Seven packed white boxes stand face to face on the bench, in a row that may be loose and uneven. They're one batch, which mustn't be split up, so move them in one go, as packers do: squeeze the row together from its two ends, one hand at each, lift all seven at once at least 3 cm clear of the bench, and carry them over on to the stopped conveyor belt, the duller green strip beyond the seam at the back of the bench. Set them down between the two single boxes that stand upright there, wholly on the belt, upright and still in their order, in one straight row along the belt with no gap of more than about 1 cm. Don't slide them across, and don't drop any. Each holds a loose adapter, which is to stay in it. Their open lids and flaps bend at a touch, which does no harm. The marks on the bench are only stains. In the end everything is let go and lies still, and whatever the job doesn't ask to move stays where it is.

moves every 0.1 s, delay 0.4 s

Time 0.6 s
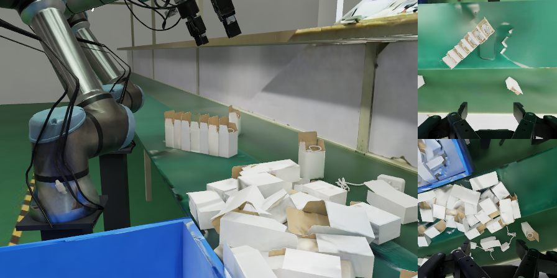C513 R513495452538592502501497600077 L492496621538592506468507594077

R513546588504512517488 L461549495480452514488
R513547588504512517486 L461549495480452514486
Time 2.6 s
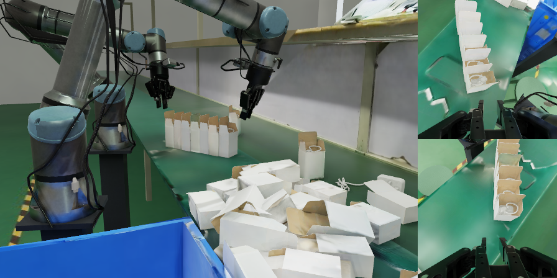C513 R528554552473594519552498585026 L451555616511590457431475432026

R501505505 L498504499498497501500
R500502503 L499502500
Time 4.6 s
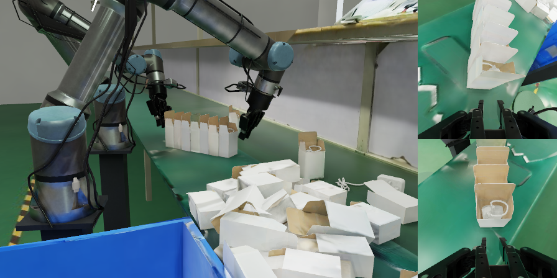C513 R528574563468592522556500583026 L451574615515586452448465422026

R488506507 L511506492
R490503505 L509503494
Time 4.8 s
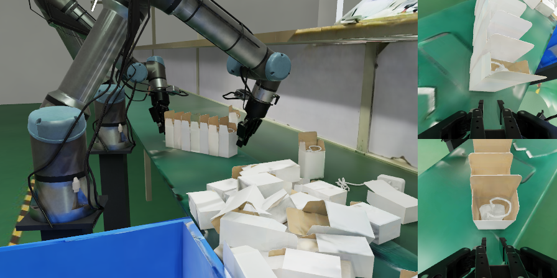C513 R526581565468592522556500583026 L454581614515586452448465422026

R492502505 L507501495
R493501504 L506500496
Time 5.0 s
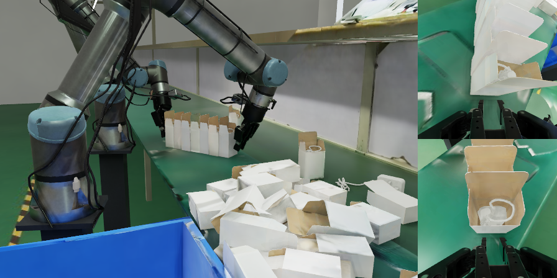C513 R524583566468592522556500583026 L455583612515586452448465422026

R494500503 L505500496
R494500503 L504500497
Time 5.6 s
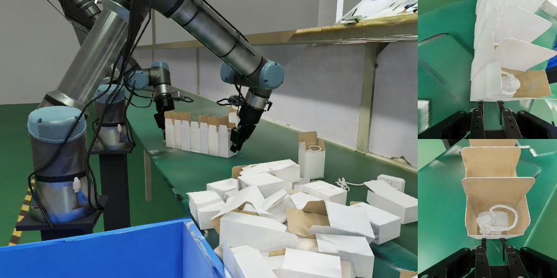C513 R521585568468592522556500583026 L458585610514586452448465422026

R495499502 L504498499
R495499502 L504498498
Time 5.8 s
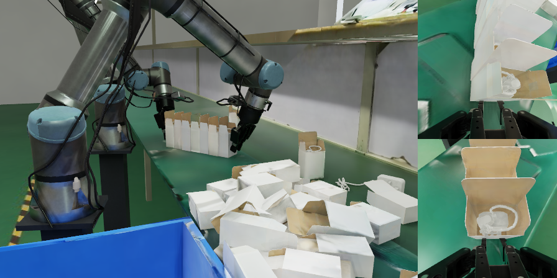C513 R521585569468592522557500582026 L458585610514587452448465422026

R495500502 L504498498
R495499502 L504498498
R495499502 L504498499
R496499502 L505499498
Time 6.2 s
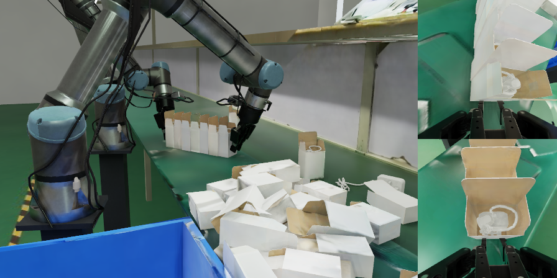C513 R521585569468592522556500583026 L458585610514587452448465422026

R496499502 L505499498
R496499502 L505498499
R500500500 L500500500500500500500
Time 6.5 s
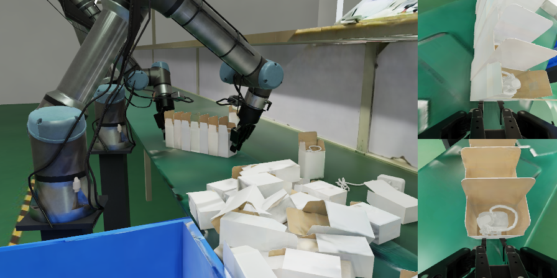C513 R521585569468592522556500583026 L458585610514587452448465422026

R500500500 L500500500
L499499500
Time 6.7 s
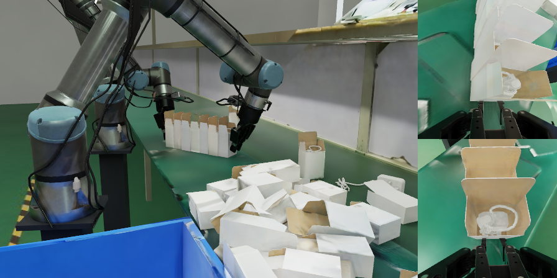C513 R521585569468592522556500583026 L458585610514587452448465422026

L498499501
L494499504
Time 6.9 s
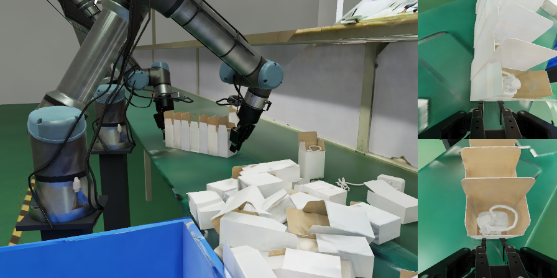C513 R521585569468592522556500583026 L458585610514587452448465422026

L494499504
L495499503
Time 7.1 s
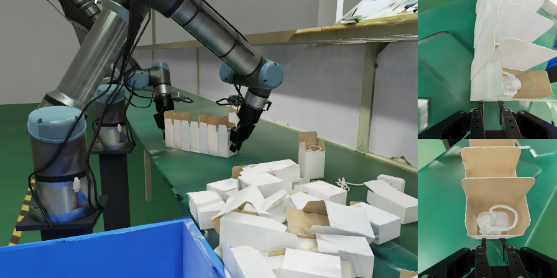C513 R521585569468592522556500583026 L458585610514587452448465422026

L497499502
hold
hold
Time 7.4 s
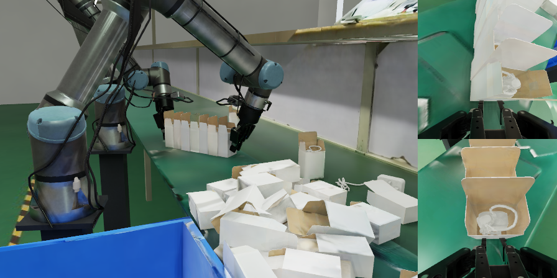C513 R521585569468592522556500583026 L457585611514587452448465422026

hold
hold
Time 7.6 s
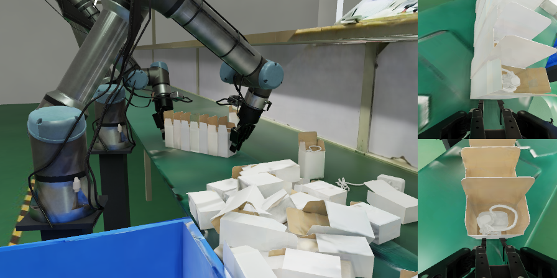C513 R521585569468592522556500583026 L456585611514587452448465422026

hold
hold
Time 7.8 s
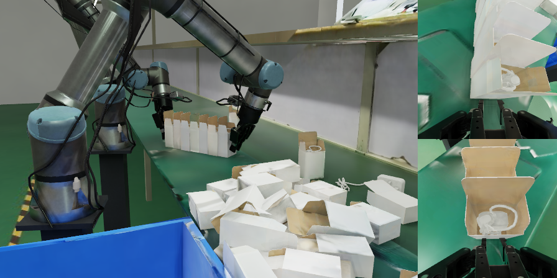C513 R521585569468592522556500583026 L456585611514587452448465422026

L503500499
R499500499 L506499499500500499500
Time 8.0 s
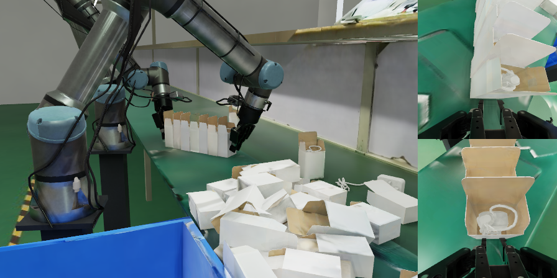C513 R521585569468592522556500583026 L456585611514587452448465422026

L507500498
L507500497
L506500497
L505500497
L504500498
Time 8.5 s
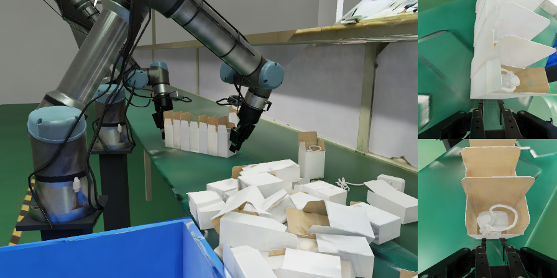C513 R521585569467592522556500583026 L457585611514587452448465422026

L503500498
L502499499
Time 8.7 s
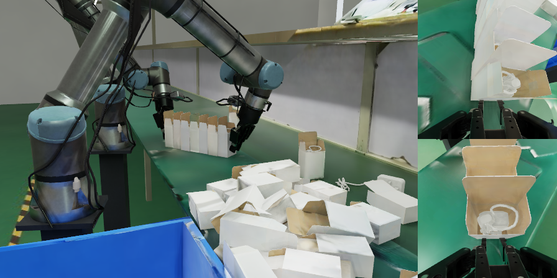C513 R521585569467592522556500583026 L457585611514586452448465422026

L502499499
hold
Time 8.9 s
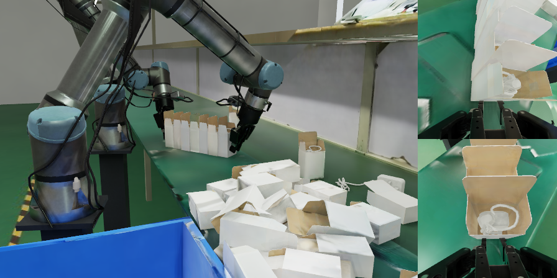C513 R521585568468592522556500583026 L458585611514587452448465422026

hold
hold
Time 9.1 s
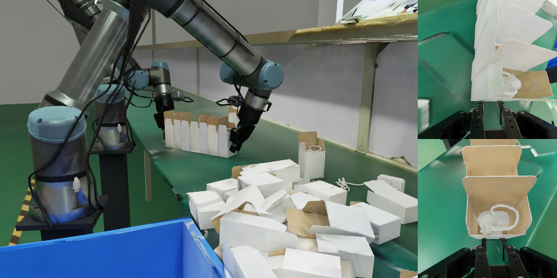C513 R521585568468592522556500583026 L458585610514587452448465422026

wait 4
R499499501
R499499501
R499499502 L502499499
R499499502 L502499499
R498499502 L502499499
R498499503 L503499499
R498499503 L503499498
R498499503 L503499498
R497499503 L503499498
R497499503 L503499499
R497499503 L503499499
R497499503 L503499499
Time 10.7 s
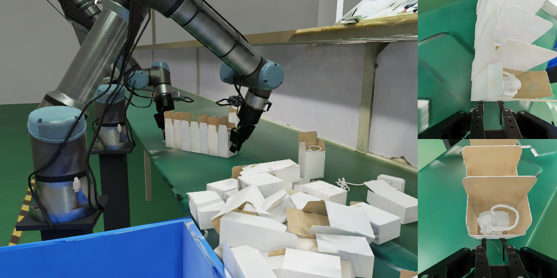C513 R521585568468592522556500583026 L458585610514587452448465422026

R497499503 L503499499
R497499503 L503499499
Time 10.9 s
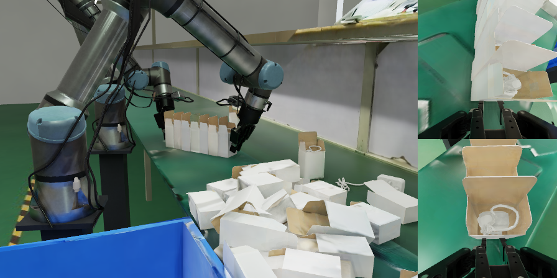C513 R521585568468592522556500583026 L458585610514587452448465422026

R497499503 L503499499
R497499503 L503499499
R497499503 L503499499
R497499503 L503499499
R497499503 L503499499
R497499503 L503499499
R497499503 L503499499
R497499503 L503499499
R497499503 L503499499
R497496503 L503496499
R497494503 L503493499
R497487503 L503487499
R497482503 L503481499
R497475503 L503475499
R497471503 L503471499
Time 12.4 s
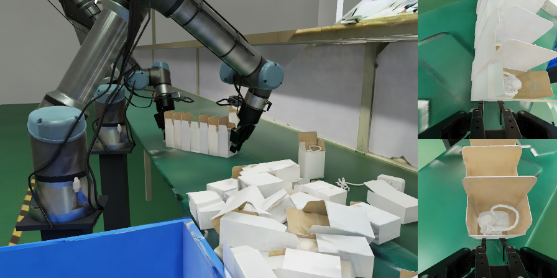C513 R521585568468592522556500583026 L458585610514587452448465422026

R497470503 L503470499
R497470503 L503470499
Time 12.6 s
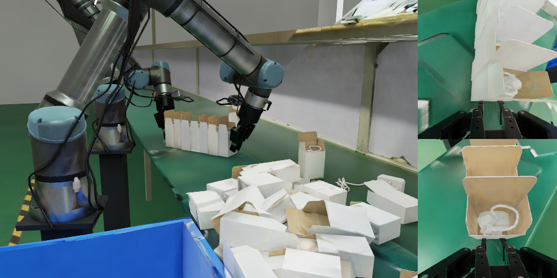C513 R521584568468592522556500583026 L458584610514587452448465422026

R497475503 L502474499
R497479503 L502478499
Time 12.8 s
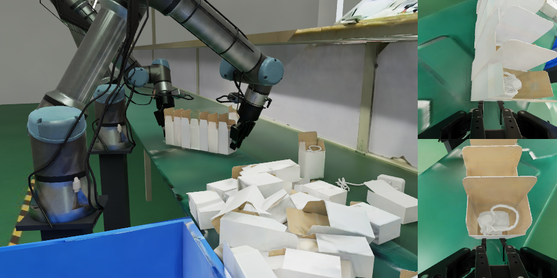C513 R521582568468592522556500583026 L458582610514587452448465422026

R497486503 L503485499
R497491504 L503490499
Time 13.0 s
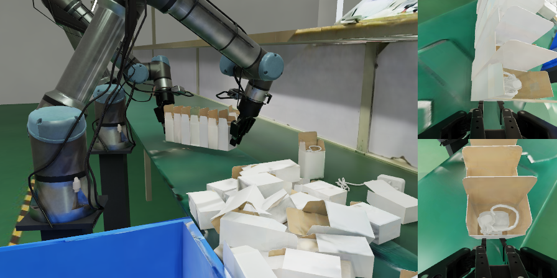C513 R521578568468592522556500583026 L458578610514587452448465422026

R497494504 L503494499
R497496504 L503496499
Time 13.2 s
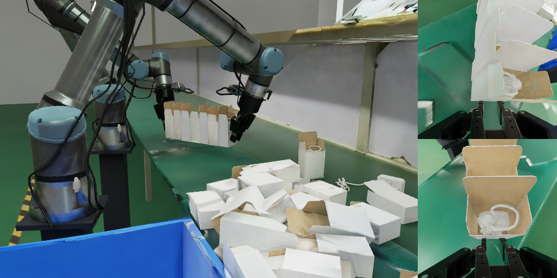C513 R521575568468592522556500583026 L458575610514587452448465422026

R497497503 L503497499
R497498503 L503497499
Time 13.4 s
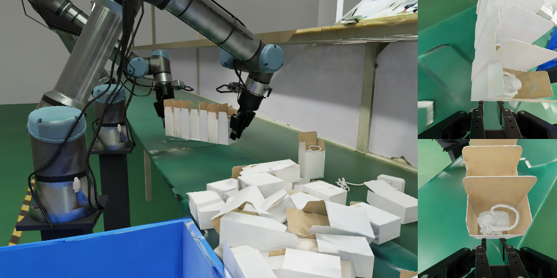C513 R521574568468592522556500583026 L458573610514587452448465422026

R497498503 L502497499
R497498503 L502497499
